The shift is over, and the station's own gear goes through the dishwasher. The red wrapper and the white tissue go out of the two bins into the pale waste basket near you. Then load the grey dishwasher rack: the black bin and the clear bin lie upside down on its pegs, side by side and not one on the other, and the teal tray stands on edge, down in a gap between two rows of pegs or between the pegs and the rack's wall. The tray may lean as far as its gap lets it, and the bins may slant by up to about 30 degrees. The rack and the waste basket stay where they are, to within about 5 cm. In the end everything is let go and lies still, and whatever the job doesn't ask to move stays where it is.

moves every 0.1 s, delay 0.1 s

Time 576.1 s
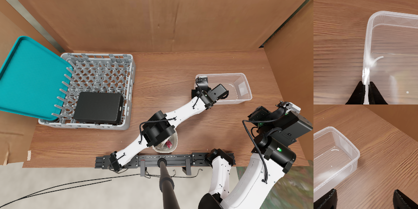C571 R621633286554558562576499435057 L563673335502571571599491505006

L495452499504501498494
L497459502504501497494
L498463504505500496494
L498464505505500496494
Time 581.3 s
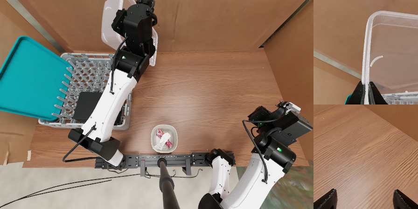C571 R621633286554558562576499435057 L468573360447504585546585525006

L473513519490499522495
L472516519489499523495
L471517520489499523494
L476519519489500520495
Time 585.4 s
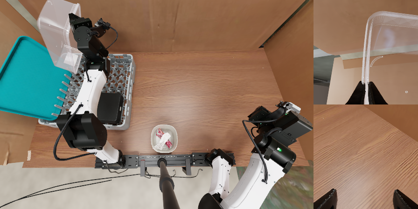C571 R621633286554558562576499435057 L419584373438478575465594499006

L500498500
L500498499
L499498499
hold
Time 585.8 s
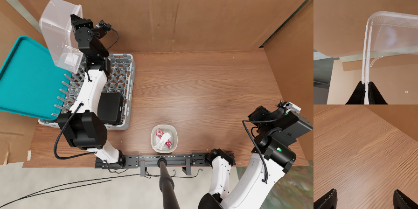C571 R621633286554558562576499435057 L419585374439478576464593498006

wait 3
L502512500
L505527501
L507540503
L508545505497500499495
L509542505496500499495
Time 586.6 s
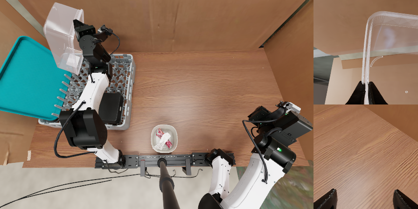C571 R621633286554558562576499435057 L419592373439475575463593501006

L512536503
L517530501499499499514
L521527501499499498500
L531528501498499495516
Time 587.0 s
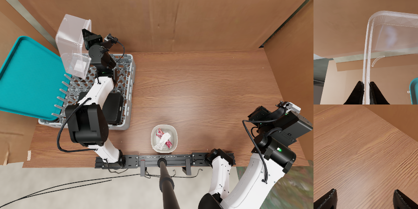C571 R621633286554558562576499435057 L422602373439476575463593500013

L538529500498499491506
L535523499499499490500
L534523498500499490519
L536523498501499490519
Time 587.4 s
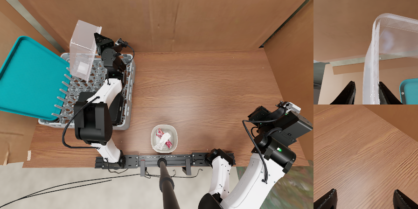C571 R621633286554558562576499435057 L432609374438480576467594497029

L535525498501499491509
L536529499501499491522
L536530498501499491522
L533530497501499492510
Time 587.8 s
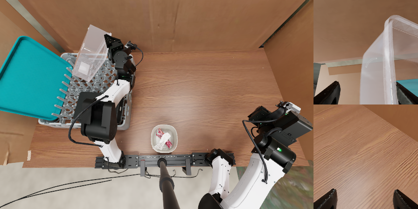C571 R621633286554558562576499435057 L443615373437484576472596497059

L532534497501499492519
L533536498501500491519
L530535498501500492509
L528538498501500491510
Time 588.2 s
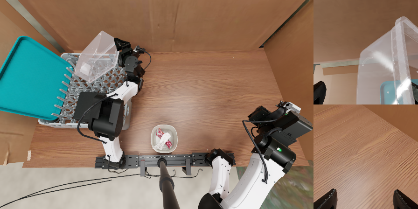C571 R621633286554558562576499435057 L452624373436487575477597497082

L528540497501500490510
L524534497501500491505
L523534497501500489500
L522535497502500487500
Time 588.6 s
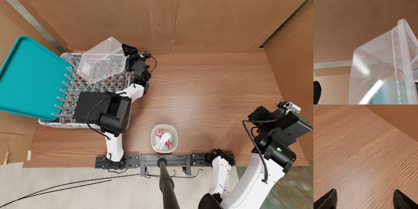C571 R621633286554558562576499435057 L458635373435491575482598496092

L524536497502500485500
L525536497502500484500
L528527497503499483500
L529517497504498483500
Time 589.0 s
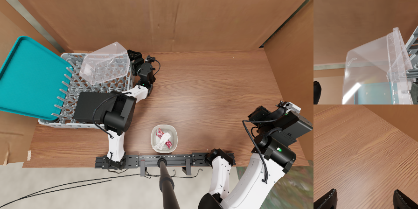C571 R621633286554558562576499435057 L464645372436500577491599493092

L532496498506496483500
L533481497507496483500
L531462496508495484500
L528444495510495484500
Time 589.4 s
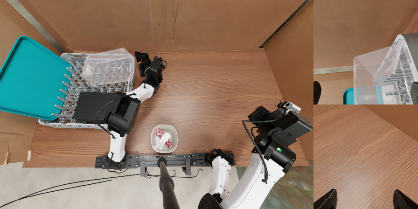C571 R621633286554558562576499435057 L475648373437511577501599487092

L517446495513494486500
L507453494515494488500
L500470493511495492500
L499482493506496495500
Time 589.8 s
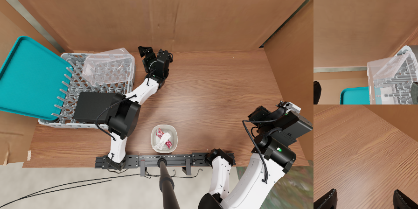C571 R621633286554558562576499435057 L481639373437513577511599492092

L500484493505496496500
L500484493505496496500
L500483494505496497500
L500482494505496497500
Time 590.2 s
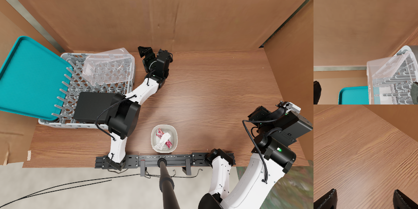C571 R621633286554558562576499435057 L480639373437513576512599492092

L500482494505496497500
L500482494505497497500
L500482494505497497500
L500483494504497497500
L500483494504497497500
L500482494505497497500
L501481495505497497500
L501481494505497497500
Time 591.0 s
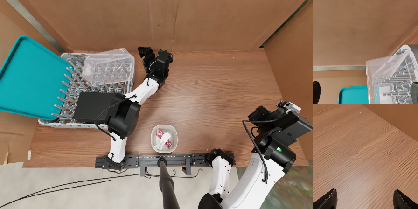C571 R621633286554558562576499435057 L480639373437514576512599492092

L501481495505497497500
L500481495505497497500
L501481494505497497500
L500481494505497497500
L501481495505497497500
L500481494505497497500
L500481494505497497500
L500481495505497497500
L501481495505497497500
L501481494505497497500
L501481494505497497500
L501481495505497497500
L501481495505497497500
L500481494505497497500
L500481494505497497500
L500481494505497497500
L501481495505497497500
L501481495505497497500
L501482495505497497500
L501483495505497497500
L501484495504498497500
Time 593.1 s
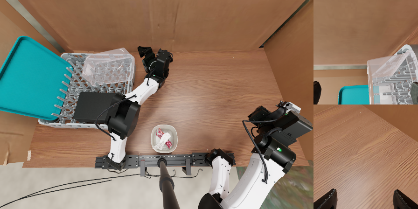C571 R621633286554558562576499435057 L480639373436513576512599493092

L501484495504498498500
L502484495504498498500
L502484496504498498500
L502484496504498498500
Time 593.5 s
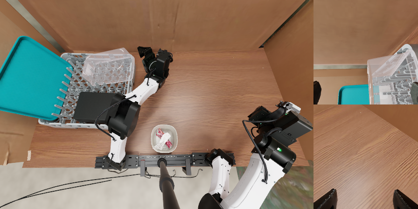C571 R621633286554558562576499435057 L480639373436514576513599493092

done
